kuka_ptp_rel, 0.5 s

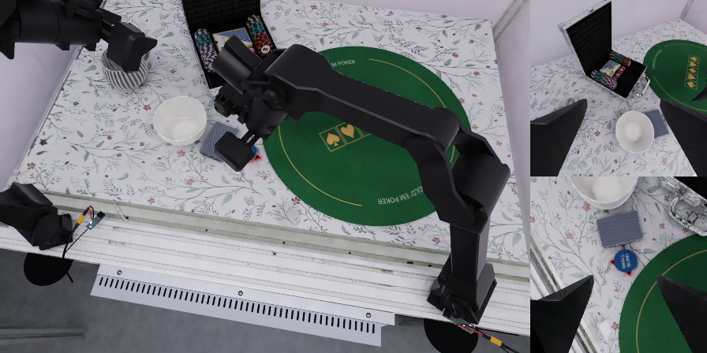R joints -2 119 108 -60 0 0, 224 20 118, 15 29 -94, 88 -47 0, 75. L joints 35 70 74 -45 0 0, 306 232 273, 66 -37 -65, -49 -87 0, 86. Camera -112 -67 694, 40 7 -91, 16 -99 -1

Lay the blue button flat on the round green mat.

R: PTP_REL {A1 0.02, A2 10.63, A3 7.37, A4 -1.84, A5 0.24, A6 0.00}
R: GRIP(75.2)
L: PTP_REL {A1 13.00, A2 0.00, A3 0.06, A4 -0.13, A5 -0.11, A6 0.27}
